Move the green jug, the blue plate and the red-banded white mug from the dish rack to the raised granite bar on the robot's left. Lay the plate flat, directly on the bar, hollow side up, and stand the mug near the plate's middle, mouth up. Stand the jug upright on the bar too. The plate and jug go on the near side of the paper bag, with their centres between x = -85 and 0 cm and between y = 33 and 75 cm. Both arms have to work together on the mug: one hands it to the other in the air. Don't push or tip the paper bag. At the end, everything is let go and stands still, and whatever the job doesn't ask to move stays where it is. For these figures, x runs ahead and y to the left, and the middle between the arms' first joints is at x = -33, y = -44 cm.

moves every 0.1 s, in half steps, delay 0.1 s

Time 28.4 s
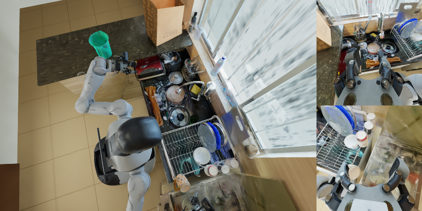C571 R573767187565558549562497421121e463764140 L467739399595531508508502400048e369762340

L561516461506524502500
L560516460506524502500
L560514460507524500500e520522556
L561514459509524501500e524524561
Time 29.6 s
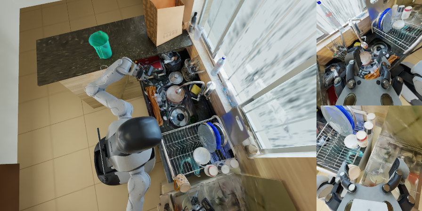C571 R573767187565558549562497421121e463764140 L504747375587537467458519411048e385763372

L558510459509522501500e553490558
L558510459509522501500
L558512459508522503500
L556512458508520503500
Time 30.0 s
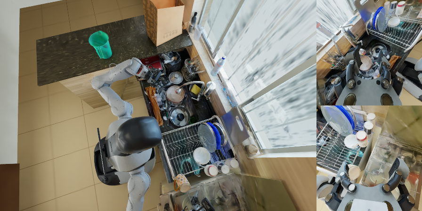C571 R573767187565558549562497421121e463764140 L516749366581540457445524420048e395759383

L556512458511520502500
L556512458511518502500
L556512458508518503500
L556514458508518503500
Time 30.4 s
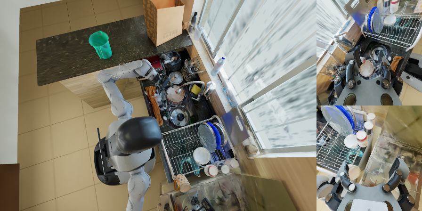C571 R573767187565558549562497421121e463764140 L527750358574544450435529430048e408753392

L557516461509516504500
L556516458509516504500
L556514458508514503500
L556516458508514503500
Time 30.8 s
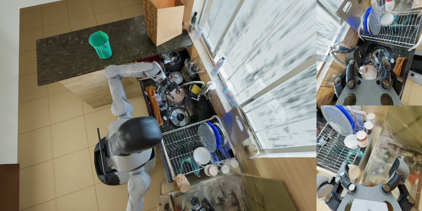C571 R573767187565558549562497421121e463764140 L539753349568549445427533440048e423748397

L556516458508512503500
L554518459508512503500
L554518459508512503500
L556518458507510504500
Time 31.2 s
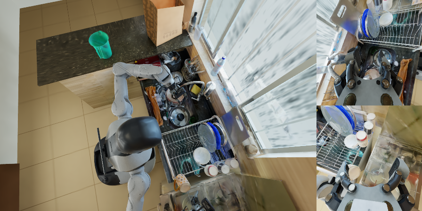C571 R573767187565558549562497421121e463764140 L550755341562553442422535449048e438743399

L556518458507510504500e582498496
L555520457508510503500e580502491
R506508513498504503500 L555518457506508502500
R512516525497506505500 L555518457506508502500
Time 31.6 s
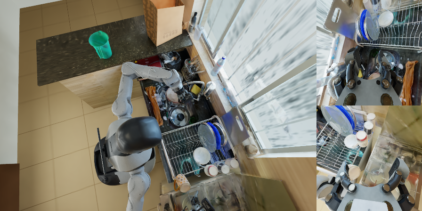C571 R574768187566558547560497420121e464763140 L561758332557557442418537456048e454741397

R517524543495506508500 L555518457505506503500
R522530550493508510500 L554522459507506504500
R522534558493506510500 L554522459507504504500
R523536556493506510500 L554522459507504504500
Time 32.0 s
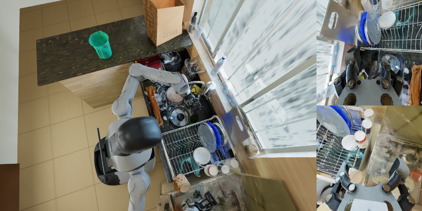C571 R578773195566564540554498416121e471761140 L573761324554561442416537461048e468740392

R524536554493506510500 L554524459505504503500e568510466
R524536554493506510500 L554524459505504503500e566512462
R523536553495506508500 L553522456505504503500
R523536553495504508500 L555520457506502502500
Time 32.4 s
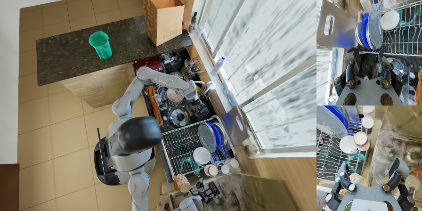C571 R584779205564569533548498412121e483759140 L584765315551564443414537465048e482740384

R524536551495504508500 L554522459505502503500
R525538550495506508500 L552524457505502503500
R514524533497502505500 L531516475
R512522529497500505500 L526516479503502502500
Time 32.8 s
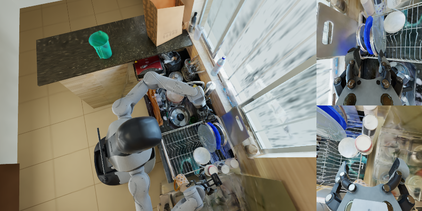C571 R588785213562573528545497411121e494757143 L593768307550567444413537467048e492740375

R518522524497504505500 L533516479
R516526530498502506500 L533516471503502502500
R510516518 L519512486
R507512514499502502500 L517510489
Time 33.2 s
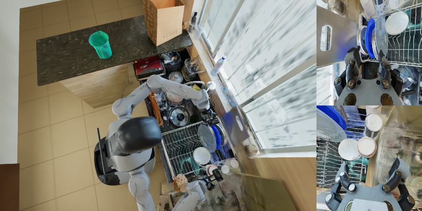C571 R591789218560575526543497410121e501757145 L599771303548568445412537469048e497740369

R508512513 L517510489
R507512514499500502500 L514512485503500502500
R508510510 L514510490
R506510509499502502500 L510506492
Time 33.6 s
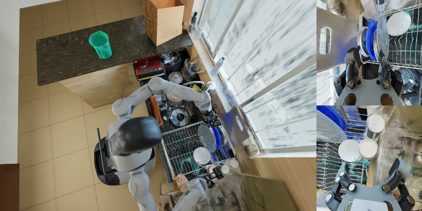C571 R593791220560576525542497409121e504757146 L602772301548569446412536469048e499740365

R504510508 L509504494
R504508508 L509506494
R506506506499500502500 L509506494
R506508506 L509506494502502501500
